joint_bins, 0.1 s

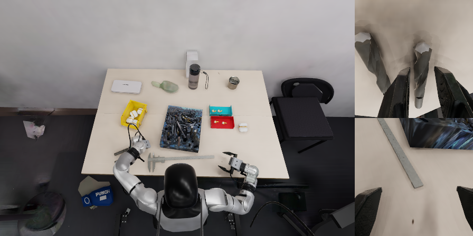R joints 2 -46 -23 22 27 -26 85, 209 -248 52, 49 79 -36, 87 -44 22, 77. L joints -85 60 -90 13 -9 58 -70, 281 264 15, -11 27 -96, -93 -37 1, 25. Camera -29 12 1076, 45 -2 -89, -6 -100 -1

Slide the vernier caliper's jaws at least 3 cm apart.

127 116 135 109 119 148 120 142 123 133 129 117 127 130 124 115
